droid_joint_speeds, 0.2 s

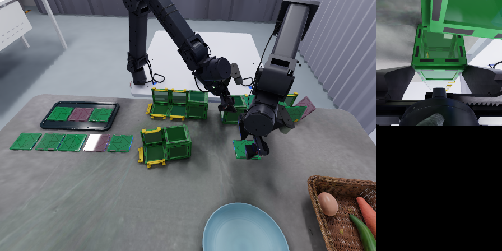R joints 53 111 68 -17 -24 -36, 205 106 78, -7 66 -75, -99 -11 0, 81. L joints -22 124 106 -68 0 -115, 406 135 70, 3 -3 -100, -100 -5 -3, 70. Camera 787 -32 560, -69 -3 -73, -5 100 1

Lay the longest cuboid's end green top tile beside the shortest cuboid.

[0.00, 0.00, 0.00, 0.00, 0.00, 0.00, 0.43, -0.23, 0.25, 0.31, -0.09, -0.01, -0.19, 0.43]
